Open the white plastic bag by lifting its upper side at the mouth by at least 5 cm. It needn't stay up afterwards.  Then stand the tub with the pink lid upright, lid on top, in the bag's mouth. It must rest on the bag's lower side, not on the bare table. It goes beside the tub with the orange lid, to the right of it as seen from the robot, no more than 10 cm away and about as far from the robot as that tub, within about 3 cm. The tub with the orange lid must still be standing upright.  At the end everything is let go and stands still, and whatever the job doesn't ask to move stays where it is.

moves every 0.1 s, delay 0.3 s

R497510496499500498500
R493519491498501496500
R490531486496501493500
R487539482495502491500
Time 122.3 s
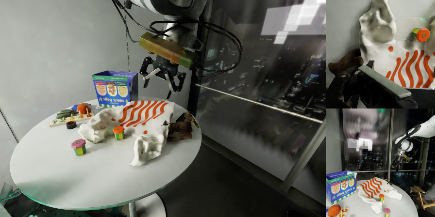C526 R493547364471594516409468527088e431453270

R485538481496503491500
R484538479496503490500
R484537477497503489500
R484537475497503489500
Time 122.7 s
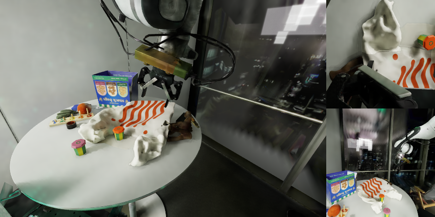C526 R490558361476596511408474528088e430453269

R488526481498503491500
R488526481498503491500
R489527481498503490500
R489530480497503490500
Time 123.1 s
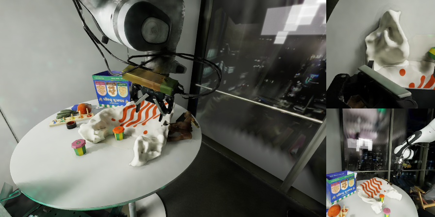C526 R486570355483598506406482530088e428453267

R492522485498503492500
R493519487499503493500
R496515489500502493500
R496514489500502493500
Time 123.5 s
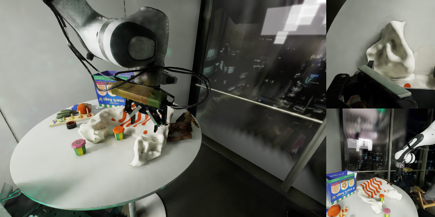C526 R482579351490599503406490532088e426453266

R496513489499502494500
R497509491500502495500
R499507493500502495500
R500506494500502495500
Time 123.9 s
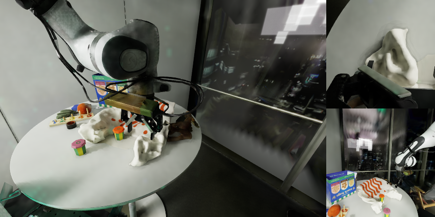C526 R480584348494600501406494533088e426453266

R500506494500502495500
R500506494500502495500
R500507494500502495500
R501505495500501496500
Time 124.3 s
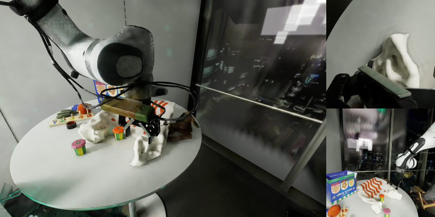C526 R479587347496600500406496534088e425453266

R502502496501501496500
R503500498501501497500
R503499499501501497500
R503499499501501497500
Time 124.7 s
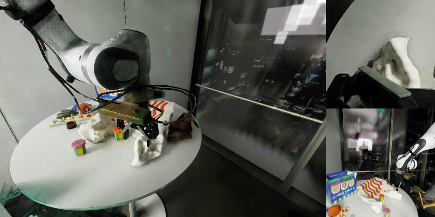C526 R478589346497600499406498534088e425453266

R503499499501501497500
R502499498
R501499498
R500498499
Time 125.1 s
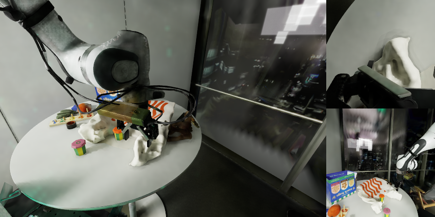C526 R479589346499600499406499534088e425453266

R500498500
hold
hold
hold
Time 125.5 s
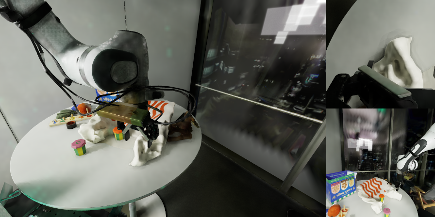C526 R479589345500600500406500535088e424453266

hold
hold
R500510500500500500472
R500520500500500500472
R500530500499500500474
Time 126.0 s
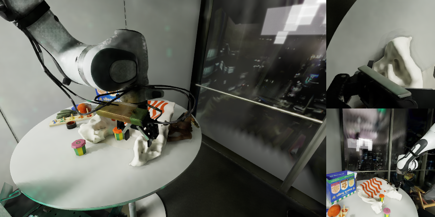C526 R479588345500600500406500535088e424453266

R501536500499500501483
R502536501498500501492
R503532501
R504528502
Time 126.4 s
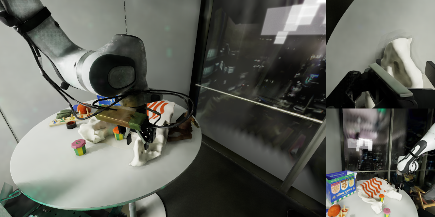C526 R478593345501600501406501535060e425453269

R503523503
R503519503
R502515503
R502513504
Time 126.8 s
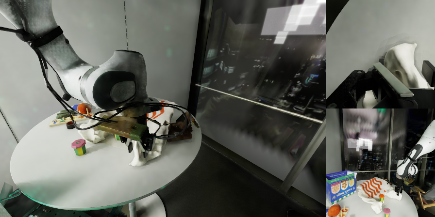C526 R479601344501600500406501535060e429453276

R502513504
R502514504
R502514504
R501512503
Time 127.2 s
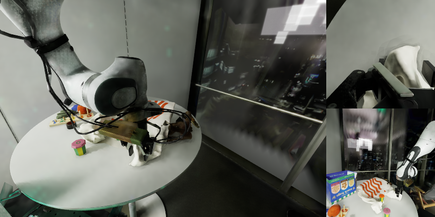C526 R479604344502600500406502535060e431454279

R501509504
R501506504
R501505504
R501504504
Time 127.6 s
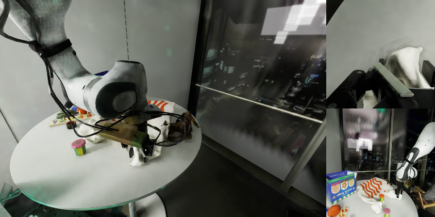C526 R479606344502600499406502534060e432454281

R501504504
R502504504
R503503503
R503502502
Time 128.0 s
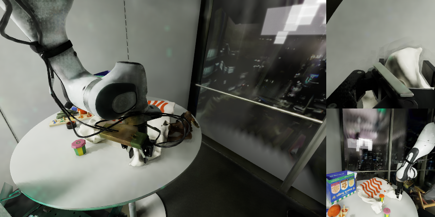C526 R479607344501600500407501536060e433454282

R502501501
hold
hold
hold
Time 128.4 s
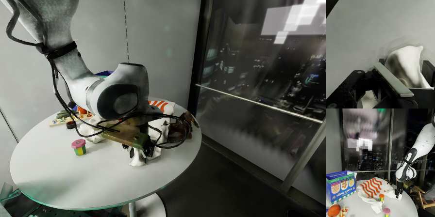C526 R479608345500600499406500535060e433454284

hold
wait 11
R499499499501501500460
R499499499500501500460
R498500499500501500460
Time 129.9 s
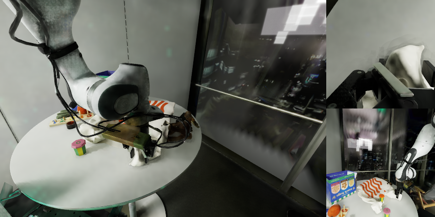C526 R480608345500600500406500535060e434454284

R499500499500500500460
R499500499500500500461
R500500500500500500470
R500500500500500500478
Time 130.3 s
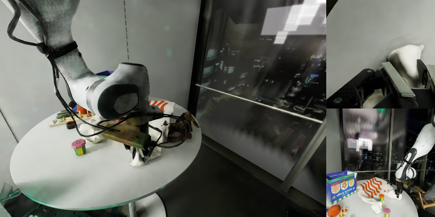C526 R479607345500600500406500535031e433454284

R500500500500500500487
R500501500500500500488
R500501500500500500488
hold
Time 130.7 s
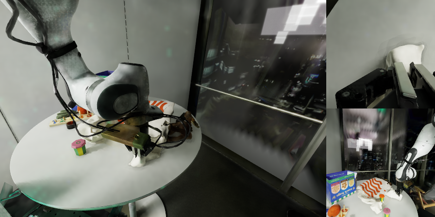C526 R479607345500600500406500535013e433454283

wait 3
R500492499
R500484498500499500490
R500471498500498500490
R499459496499496500490
R498450496499496500490
R497446496499497499490
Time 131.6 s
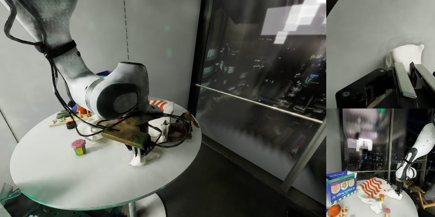C526 R479605346500600501406500535012e432454280

R498451496
R499459495
R502473494497499499490
R504484493496499499490
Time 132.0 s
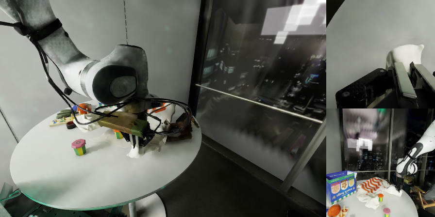C526 R477593346499600502406498533012e427453270

R505492493496499498490
R506496494496499498490
R506497494496499498490
R506497494496500498490
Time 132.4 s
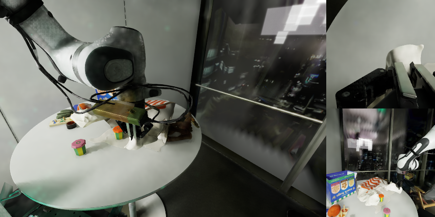C526 R476587346499600504405498532012e423453263

R505497495496500499490
R504497498
R503498500
R502499501
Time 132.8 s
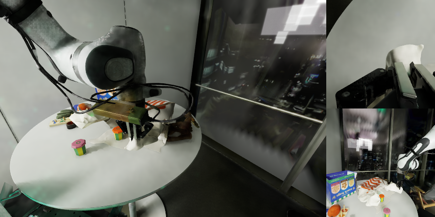C526 R477587345500600501405499531012e423453262

hold
hold
hold
hold
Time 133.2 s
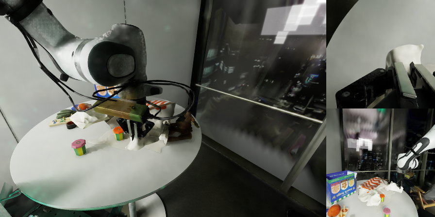C526 R478586345500600500405500532012e422453263

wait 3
R501510500
R502518500
R503528500
R505534501
R505535501
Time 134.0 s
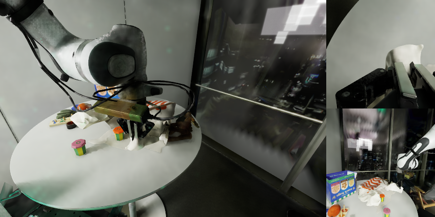C526 R478587344500600499405500532012e423453265

R504527501
R503522501
R502518501503500500490
R501516502503501500490
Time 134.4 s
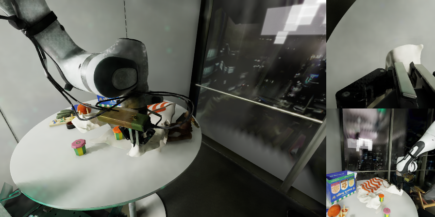C526 R479595344500600497405501532012e427453271

R500515501503501500490
R500514501503501500490
R499511501503501500490
R499511502503502500490
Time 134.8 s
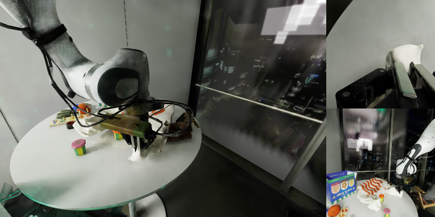C526 R479600344500600497405501533012e429453276

R498511502504502500490
R498510502504502500490
R498507502503502500490
R497505501503502501490
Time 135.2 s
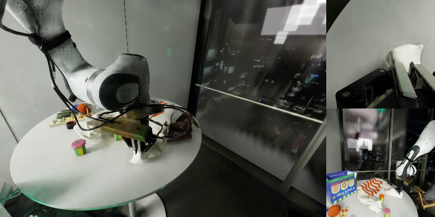C526 R480602345501600497406501533012e431454279

R497503501503501501490
R498502502503501501490
R498501502504501500490
R498501502503500500490
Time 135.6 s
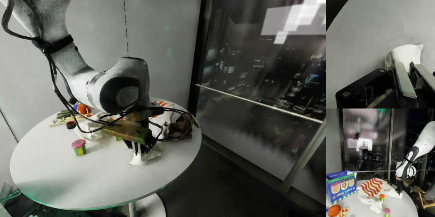C526 R480604344501600497406502533012e432454281

R498501501
R498500500
hold
hold
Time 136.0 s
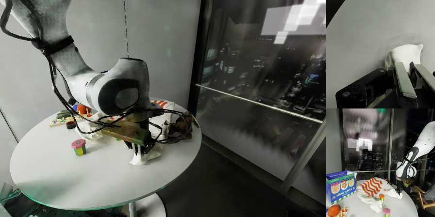C526 R480604345501600499406501535012e432454281

hold
R499499500500500500532
R499499500500500500532
R499499500500500500532
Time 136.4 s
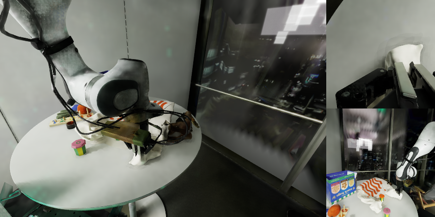C526 R479605345500600500406500534012e432454281

R499499500500500500523
R500499499500500500514
R500499499500500500506
hold
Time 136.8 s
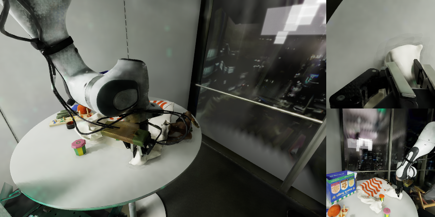C526 R479605345500600500406500534038e432454281

hold
hold
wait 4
R501490500
R501479500
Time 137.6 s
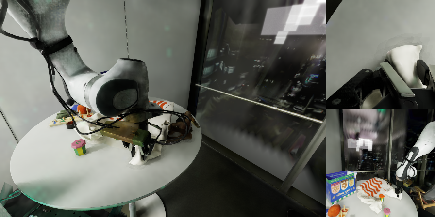C526 R479604345500600500406500534044e431454279

R498461500500500500533
R495447499499499500533
R482449501499498500532
R471456502499497499523
R464468502499497499515
R456482502498498499506
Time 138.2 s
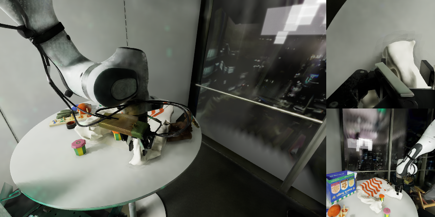C526 R477594346499600501406499533063e427453270

R452492502
R450497503498500499500
R448499503
R448499504499501500500
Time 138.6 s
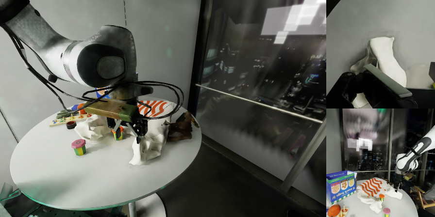C526 R467586347500600501404499528078e420454259

R449499504499501500500
R450498504499500500500
R449498504
R450498504498500499500
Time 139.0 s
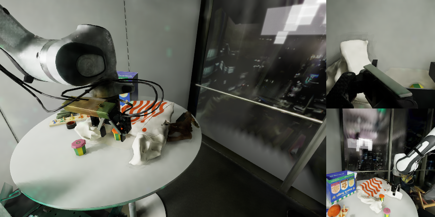C526 R452586349500600501403499525078e418455255

R450498504
R452498504498501499500
R457498503
R463499503498501500500
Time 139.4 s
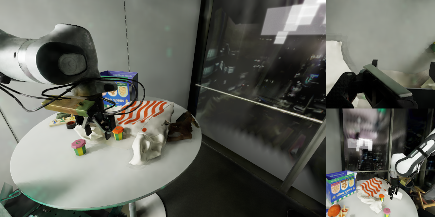C526 R438586351500600501402499522078e417455252

R469499502
R474499502
R478499502
R482499502
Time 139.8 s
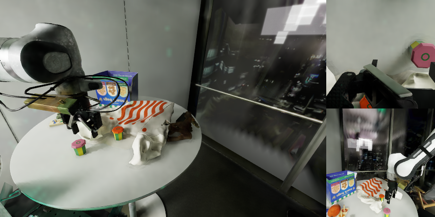C526 R427586352500600502402499520078e417456251

R484499502
R485498502498502499500
R484498503
R484498503
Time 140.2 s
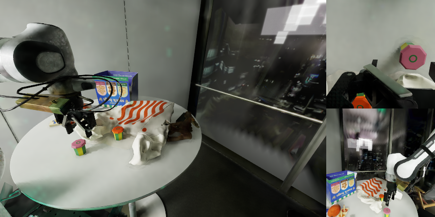C526 R422586352500600502402499520078e417456251

R484498504
R487498503498503500500
R490499503498503500500
R492499503498503500500
